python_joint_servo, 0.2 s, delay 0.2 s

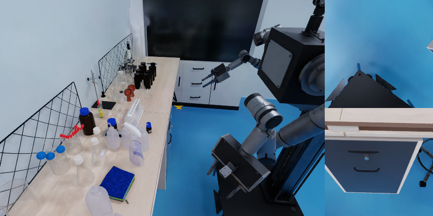R joints 65 -70 -68 -138 28 64 2, 401 -402 212, 79 0 -62, -1 -100 0, 92. L joints -107 -109 94 -141 29 141 -22, 411 397 213, 27 -1 -96, 63 -76 18, 92. Torso joints 653. Base. Camera 571 806 806, 9 -82 -56, -99 -10 0
right.servo_j([1.133, -1.227, -1.192, -2.405, 0.494, 1.124, 0.029])
right.gripper.move(0.092)
left.servo_j([-1.875, -1.897, 1.638, -2.461, 0.503, 2.453, -0.391])
left.gripper.move(0.092)
torso.move(0.653)
base.move(0.000, 0.000, 0.000)

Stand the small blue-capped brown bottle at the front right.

base.move(0.016, 0.002, 0.004)
